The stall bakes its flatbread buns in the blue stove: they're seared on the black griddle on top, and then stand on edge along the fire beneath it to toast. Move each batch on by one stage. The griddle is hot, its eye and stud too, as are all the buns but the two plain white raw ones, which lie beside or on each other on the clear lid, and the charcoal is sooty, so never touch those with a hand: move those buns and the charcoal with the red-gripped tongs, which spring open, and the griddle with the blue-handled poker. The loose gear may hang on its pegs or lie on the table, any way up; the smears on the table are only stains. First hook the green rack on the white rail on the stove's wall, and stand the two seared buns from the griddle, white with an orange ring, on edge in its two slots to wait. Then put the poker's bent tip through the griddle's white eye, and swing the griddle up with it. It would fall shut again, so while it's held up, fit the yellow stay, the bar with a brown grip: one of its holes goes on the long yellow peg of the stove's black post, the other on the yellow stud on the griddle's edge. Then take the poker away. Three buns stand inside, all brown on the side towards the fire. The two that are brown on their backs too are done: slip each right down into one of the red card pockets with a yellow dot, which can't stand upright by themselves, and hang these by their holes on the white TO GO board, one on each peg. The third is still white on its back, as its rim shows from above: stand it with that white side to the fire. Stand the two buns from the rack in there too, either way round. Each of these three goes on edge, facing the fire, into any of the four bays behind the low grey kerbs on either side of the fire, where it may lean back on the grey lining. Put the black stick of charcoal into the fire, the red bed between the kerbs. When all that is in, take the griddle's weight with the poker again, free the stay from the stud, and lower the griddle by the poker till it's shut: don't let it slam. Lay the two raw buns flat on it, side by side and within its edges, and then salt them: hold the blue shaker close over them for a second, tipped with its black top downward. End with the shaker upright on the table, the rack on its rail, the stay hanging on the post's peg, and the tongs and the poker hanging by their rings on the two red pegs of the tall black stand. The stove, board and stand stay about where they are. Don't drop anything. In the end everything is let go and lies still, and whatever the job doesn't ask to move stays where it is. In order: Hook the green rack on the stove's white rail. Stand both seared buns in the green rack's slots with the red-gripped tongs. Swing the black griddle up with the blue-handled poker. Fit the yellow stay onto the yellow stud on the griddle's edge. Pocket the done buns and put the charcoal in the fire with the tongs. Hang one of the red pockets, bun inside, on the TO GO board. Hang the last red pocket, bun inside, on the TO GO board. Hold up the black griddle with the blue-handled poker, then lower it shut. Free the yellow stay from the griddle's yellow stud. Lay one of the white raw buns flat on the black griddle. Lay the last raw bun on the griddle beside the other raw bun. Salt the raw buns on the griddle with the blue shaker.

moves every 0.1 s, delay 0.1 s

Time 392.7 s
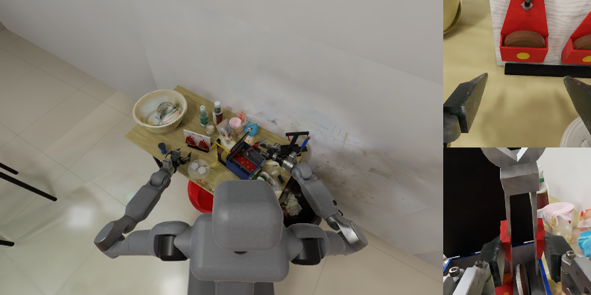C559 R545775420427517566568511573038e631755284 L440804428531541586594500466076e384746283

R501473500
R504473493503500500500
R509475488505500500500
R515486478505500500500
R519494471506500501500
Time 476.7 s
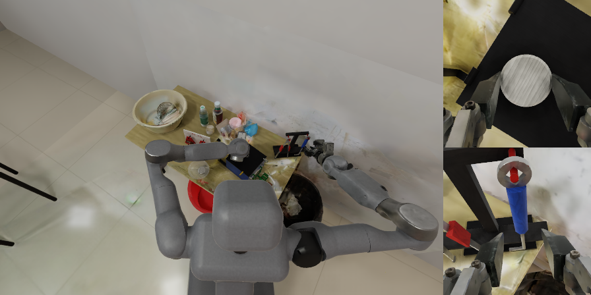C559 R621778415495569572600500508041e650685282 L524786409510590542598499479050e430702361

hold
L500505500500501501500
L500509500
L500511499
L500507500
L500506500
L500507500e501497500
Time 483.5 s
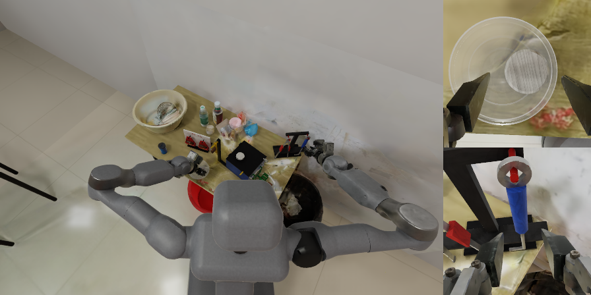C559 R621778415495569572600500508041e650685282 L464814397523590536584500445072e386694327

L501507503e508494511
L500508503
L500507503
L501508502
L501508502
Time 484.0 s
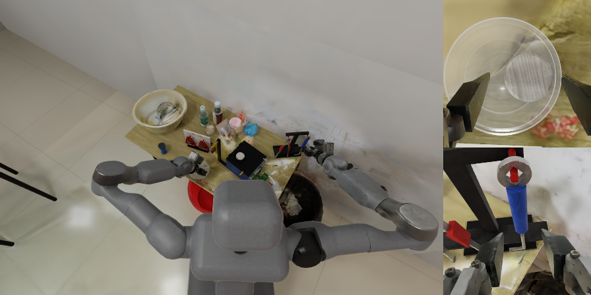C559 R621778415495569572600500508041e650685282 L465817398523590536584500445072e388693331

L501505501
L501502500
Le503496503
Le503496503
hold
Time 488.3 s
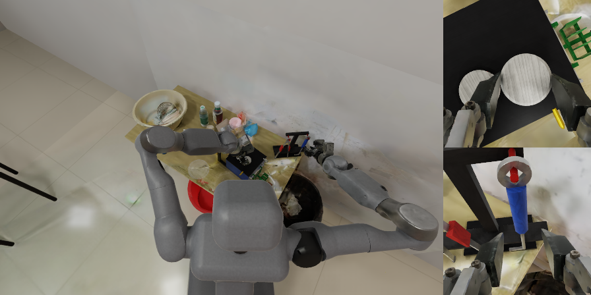C559 R621778415495569572600500508041e650685282 L534783397541590516533502406050e436663354

L506505503499502500500e512499503
L505505503e512499503
L504505503500502501500
L503503502
L502502502
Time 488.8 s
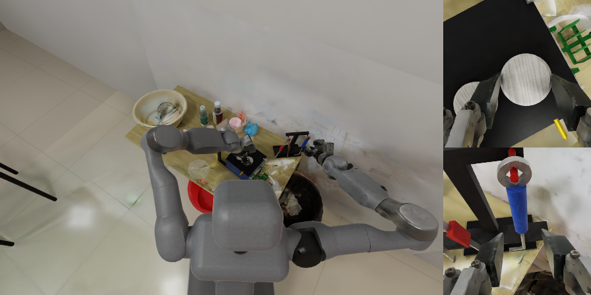C559 R621778415495569572600500508041e650685282 L537786398541590513530500405050e440664356

hold
hold
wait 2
L499506500
L499509499
L499510499
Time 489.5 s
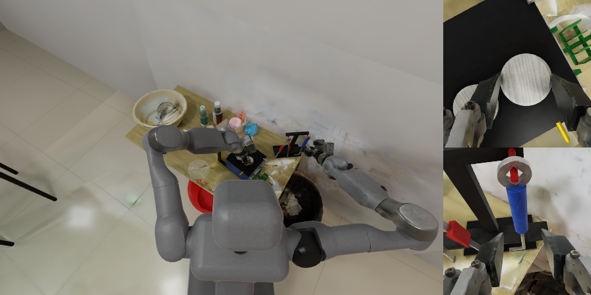C559 R621778415495569572600500508041e650685282 L537787398541590513530500404050e441665356

L500506500
L500505501
L500506501
L499508501
L499508500e496510503
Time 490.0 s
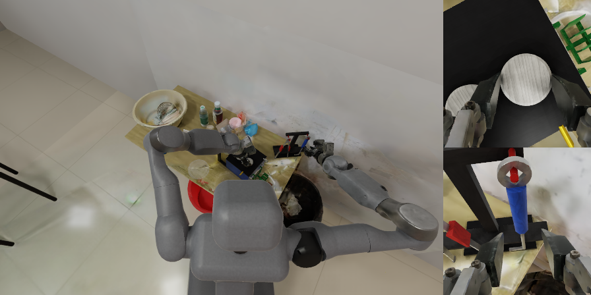C559 R621778415495569572600500508041e650685282 L537791398541590513529500404050e442667357

L499505501e496508502
hold
hold
hold
hold
L500500500500499500522
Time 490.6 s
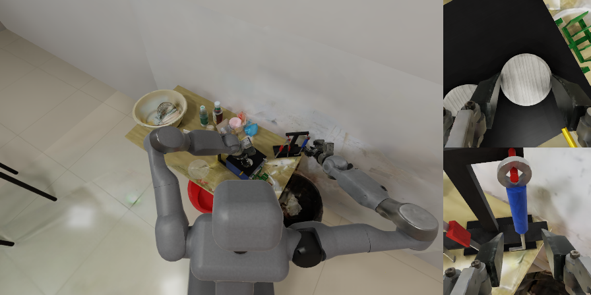C559 R621778415495569572600500508041e650685282 L537792398541590513529500404050e441669358

L500500500500500500522
L500500499499500500517
L500500500499500500505
hold
hold
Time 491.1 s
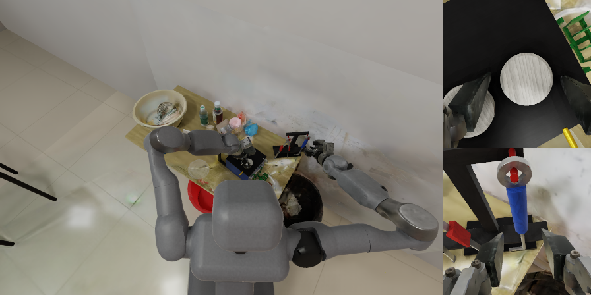C559 R621778415495569572600500508041e650685282 L537793398541590513530500405070e441669358

hold
L499495499
L498490499
L497485498
L496483498
L490480497503498498500
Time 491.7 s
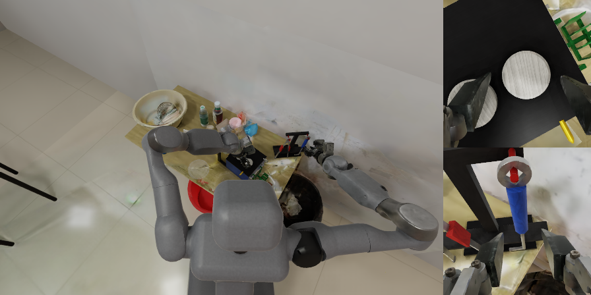C559 R621778415495569572600500508041e650685282 L536789398540591513530500405070e439667356

L484478496505497498500
L474487492505496497500
L469496490506495496500
L463503489506494497500
L466506487506495497500
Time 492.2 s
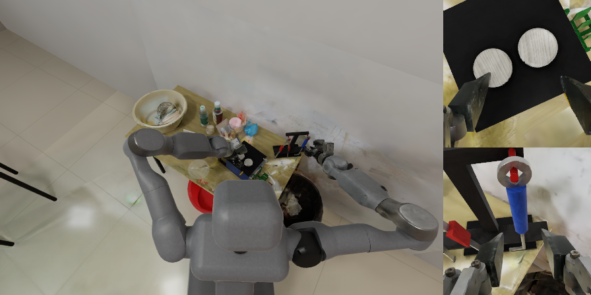C559 R621778415495569572600500508041e650685282 L524783397544586525538508408070e425663350

L466510489506496497500
L466513489505496497500
L477510491503496498500
L476510492503496498500e474514487
L471509496505496496500e467518482
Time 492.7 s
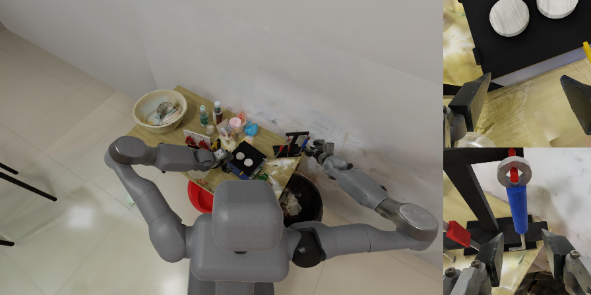C559 R621778415495569572600500508041e650685282 L509786394545581537545515412070e410666342

L464513494504494496500
L477510494502497498500
L477508497502497497500
L470507501505496496500e471518476
L462511500504494496500e468521470
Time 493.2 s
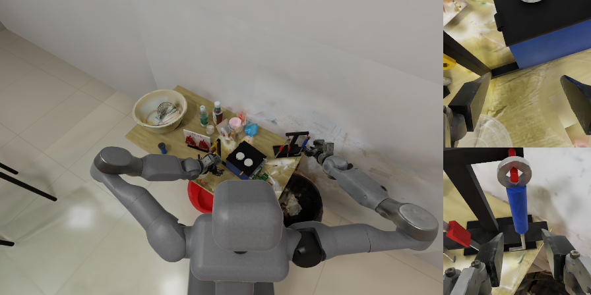C559 R621778415495569572600500508041e650685282 L495790394548575547551519416070e397673334

L476508498502496497500
L476505502503496497500
L471504505504496496500
L462508506504494495500
L474505505503496497500
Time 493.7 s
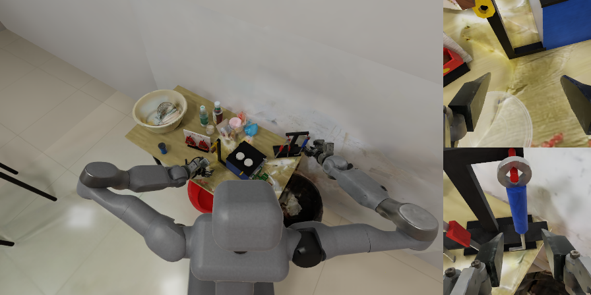C559 R621778415495569572600500508041e650685282 L480793396549568555559521422070e385680322

L474505506502496497500
L471502509503496496500e484515474
L460505511503494496500e483518469
L474503508503496497500
L475503509503496497500
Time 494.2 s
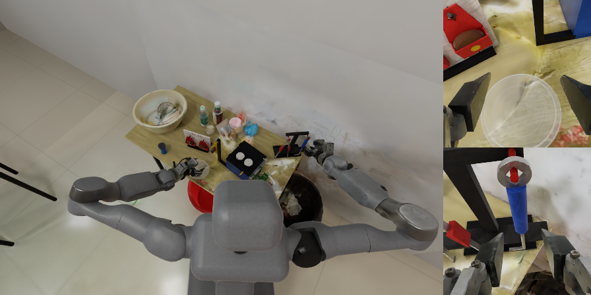C559 R621778415495569572600500508041e650685282 L465795400549561562566521427070e378687310

L470503509503496496500
L460506510502495496500
L473504507502496497500
L473504508502496497500e495511486
L469504508502496496500e495512485
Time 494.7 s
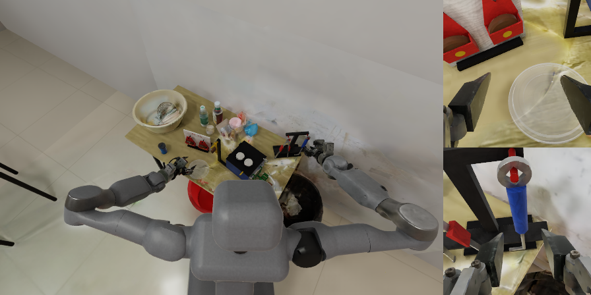C559 R621778415495569572600500508041e650685282 L452797404549555567571519432070e375690303

L460505512503495496500
L473503508502497498500
L473505507501497498500
L470504508502496496500
L460506510502495496500
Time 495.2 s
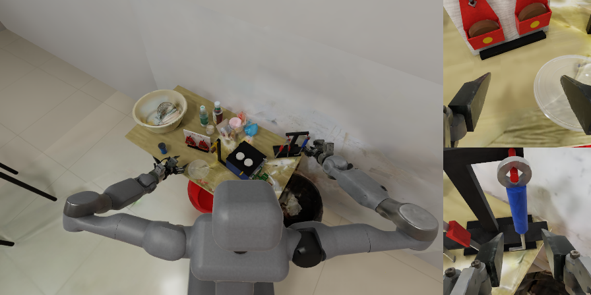C559 R621778415495569572600500508041e650685282 L438799408549550572576517437070e373694299

L472505507501496497500
L471504508501496498500e499508496
L469504508501497496500e499509496
L460505510502495496500
L471505507501496498500
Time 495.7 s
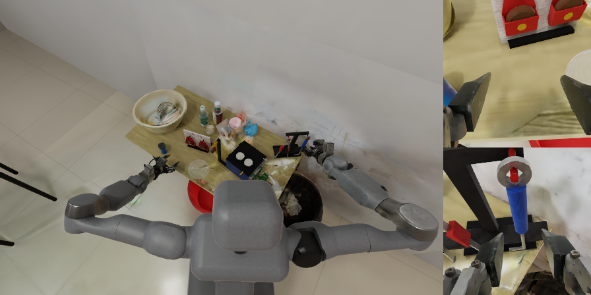C559 R621778415495569572600500508041e650685282 L423801412548545576581512442070e373697299

L474506507501497498500
L471504510501497496500
L462508511501496496500
L473505508501497498500e500511501
L476507509500497498500e500513501
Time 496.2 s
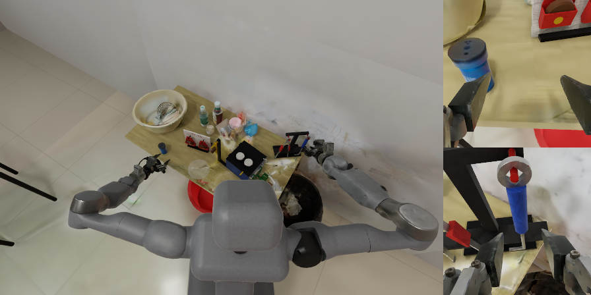C559 R621778415495569572600500508041e650685282 L408804416546541579585507447070e374700303

L476505513500496496500
L476507513500496498500
L481506511501497498500
L486504508
L491504508500498499500e501511500
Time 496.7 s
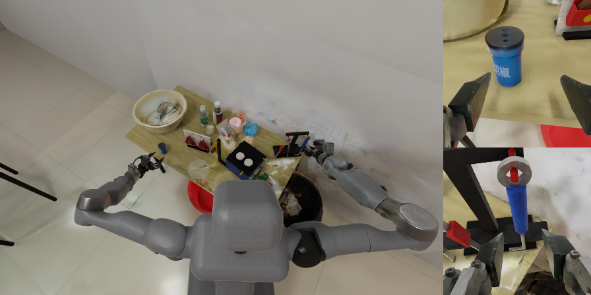C559 R621778415495569572600500508041e650685282 L398807421543538582588503452070e375705306

L495503509e500511499
L498502509
L497503508500499499500
L499502508
L498502507500499499500
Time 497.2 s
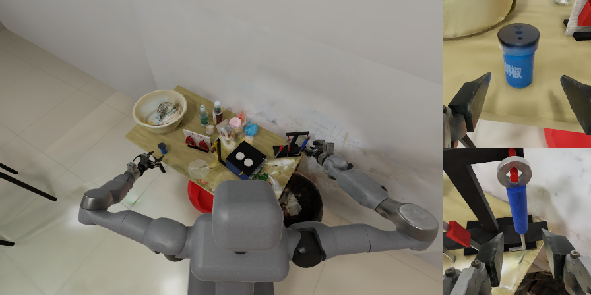C559 R621778415495569572600500508041e650685282 L397809425542538582589501454070e376709308

L498502507500498498500e501508500
L500501505e500507498
hold
hold
hold
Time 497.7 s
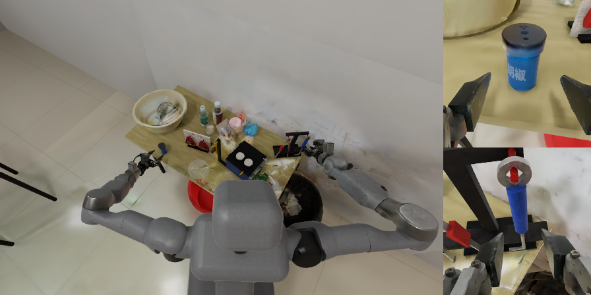C559 R621778415495569572600500508041e650685282 L397810427542537583589499455070e377711309

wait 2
L502502506
L505505512
L509506516
L509505514
L505505511e504510504
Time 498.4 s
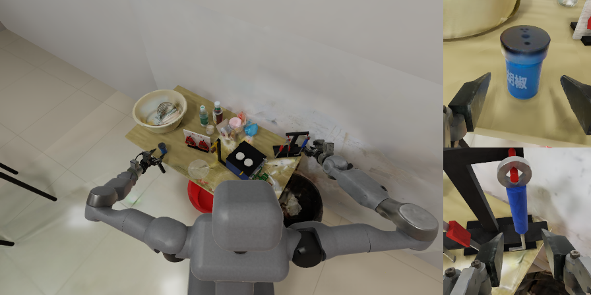C559 R621778415495569572600500508041e650685282 L399812431542537583589499455070e378713312

L504504509e502510501
L503502508
L504502507
L505503507
L504503507
